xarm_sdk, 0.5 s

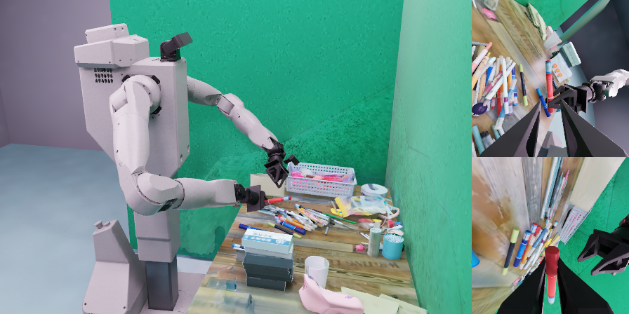R 491 -63 112, 53 70 -49, -9 62 78, 17. L 533 -2 173, 10 -92 -38, -55 -37 75, 33. Base. Head 0 60. Camera 583 -1675 898, -13 93 -34, 99 13 0
right.set_servo_cartesian([490.8, -62.9, 111.7, 121.9, 22.8, 156.2])
right.set_gripper_position(156)
left.set_servo_cartesian([533.1, -1.5, 173.3, 116.9, -33.1, -9.4])
left.set_gripper_position(309)
base.move(0.0, 0.0, 0.0)
head.move(0.0, 59.7)

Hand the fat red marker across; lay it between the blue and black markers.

right.set_servo_cartesian([451.9, -114.1, 97.9, 148.0, 13.1, 160.8])
right.set_gripper_position(93)
left.set_servo_cartesian([536.1, 30.6, 190.4, 116.9, -33.5, -8.7])
left.set_gripper_position(320)
